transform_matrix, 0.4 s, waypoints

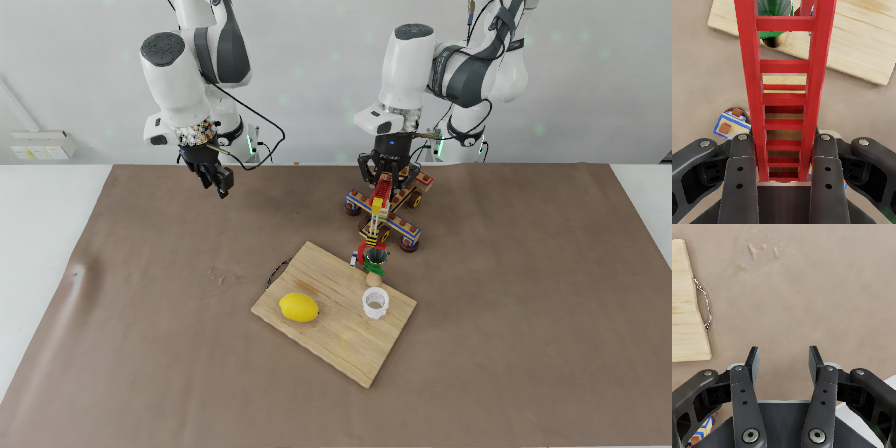R 445 -316 219, -1 0 -100, -60 -80 0, 50. L 468 68 221, 29 -8 -95, -26 -96 0, 32. Camera 1043 -50 897, -59 1 -81, 1 100 1
right matrix: 0.800 -0.600 -0.006 0.445 -0.600 -0.800 0.002 -0.316 -0.006 0.002 -1.000 0.219; gripper: 0.050
left matrix: 0.920 -0.264 0.288 0.468 -0.252 -0.965 -0.077 0.068 0.299 -0.002 -0.954 0.221; gripper: 0.032

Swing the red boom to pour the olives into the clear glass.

right matrix: 0.800 -0.600 -0.006 0.445 -0.600 -0.800 0.001 -0.316 -0.005 0.003 -1.000 0.219
left matrix: 0.919 -0.266 0.292 0.470 -0.258 -0.964 -0.067 0.073 0.299 -0.014 -0.954 0.217; gripper: 0.000
